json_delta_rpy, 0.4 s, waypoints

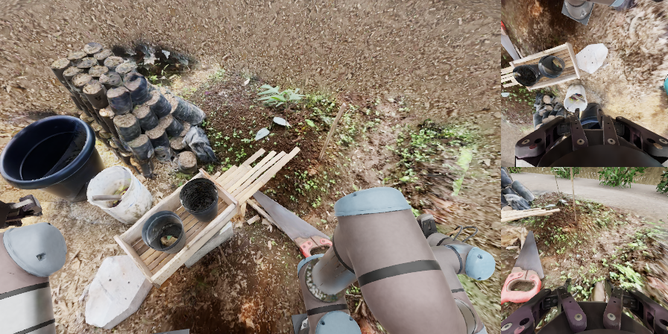R 309 -591 181, 64 9 -76, 20 -98 5, 70. L 314 460 538, 41 10 -91, -38 92 -7, 40. Camera 4 -24 1112, 56 -6 -83, -12 -99 0

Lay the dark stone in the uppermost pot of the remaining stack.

{"right": {"position": {"x": -67.2, "y": -31.9, "z": -7.0}, "rotation": {"roll": 3.7, "pitch": -3.9, "yaw": -18.1}, "grip": 0.79}, "left": {"position": {"x": 0.1, "y": 0.2, "z": -0.1}}}
